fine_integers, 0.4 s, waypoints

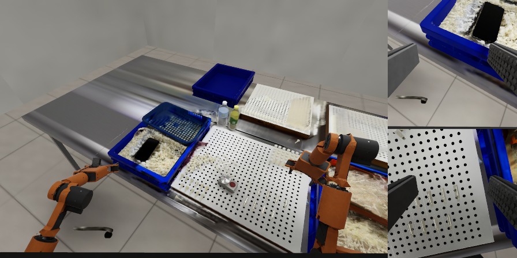R 468 -434 191, 25 -22 -94, -67 -74 0, 73. L 553 390 159, 75 1 -66, 2 -100 2, 73. Base. Camera 53 4 858, 73 0 -69, 0 -100 0
46805,-43382,19111,27835,-10661,4857,7260,55331,39005,15911,28611,443,12864,7260,0,0,0

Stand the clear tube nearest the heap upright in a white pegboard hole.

46797,-43408,19098,27830,-10658,4852,7260,55331,39007,15914,28620,451,12864,7260,1988,470,216
